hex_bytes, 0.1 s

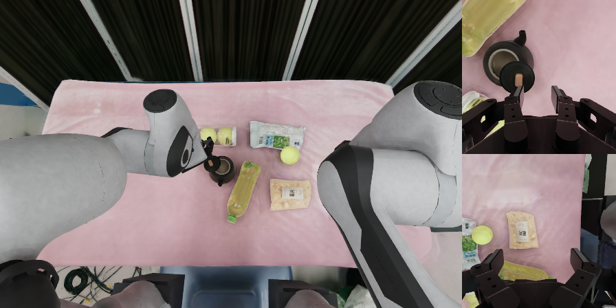R 250 576 157, -1 100 -5, -6 -5 -100, 85. L -103 753 286, 12 99 -2, -89 10 -45, 37. Camera 873, 0 93 38, 100 0 0

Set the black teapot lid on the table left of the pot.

80080080080080080000180A7DF81681E81580586F
